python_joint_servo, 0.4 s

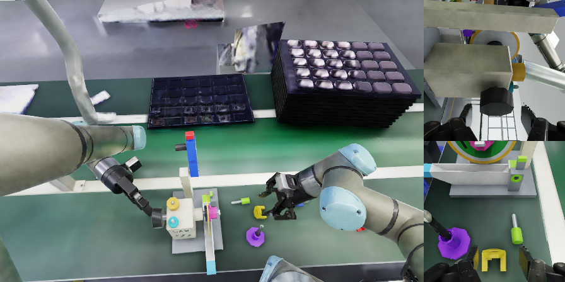R joints 59 -106 145 -111 -65 53, 303 -152 77, -2 52 -85, 100 3 0, 55. L joints 90 -55 107 -50 -136 -89, 293 202 124, -68 -73 3, 4 1 100, 66. Camera 86 26 770, 56 -3 -83, -5 -100 0
right.servo_j([1.030, -1.844, 2.532, -1.938, -1.128, 0.928])
right.gripper.move(0.055)
left.servo_j([1.577, -0.966, 1.873, -0.873, -2.382, -1.551])
left.gripper.move(0.066)

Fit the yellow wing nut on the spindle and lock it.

right.servo_j([0.895, -1.712, 2.560, -1.968, -1.121, 0.756])
right.gripper.move(0.054)
